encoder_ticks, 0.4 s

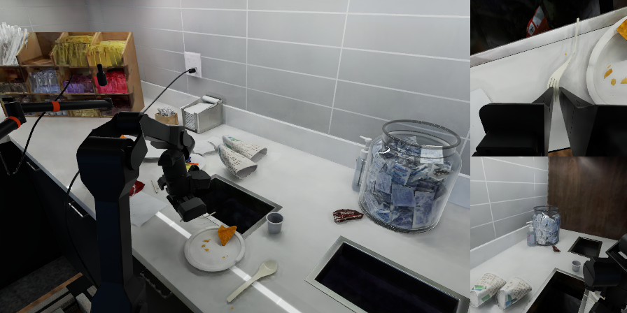R joints 37 106 74 -55 4 50, 280 201 38, 8 -2 -100, -22 -98 0, 5. Camera -63 -350 567, 61 63 -48, 71 -70 -1
2474,3256,2894,1422,2091,2615,5

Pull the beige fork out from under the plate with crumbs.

2533,3229,2848,1443,2091,2532,1
